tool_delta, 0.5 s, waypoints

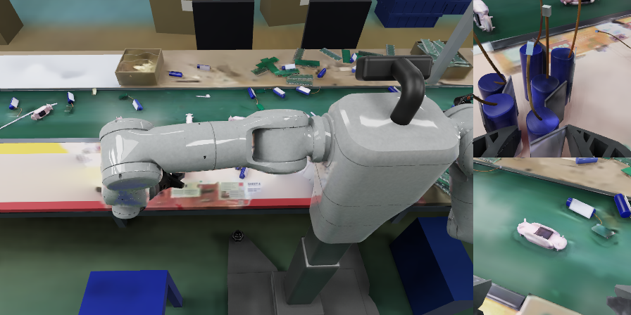R 699 738 783, -29 57 77, 93 -2 37, 79. L -199 831 617, 38 52 76, 90 -2 -44, 29. Camera 886, 0 78 63, 100 0 0

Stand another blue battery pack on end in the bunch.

L562525479506485482499
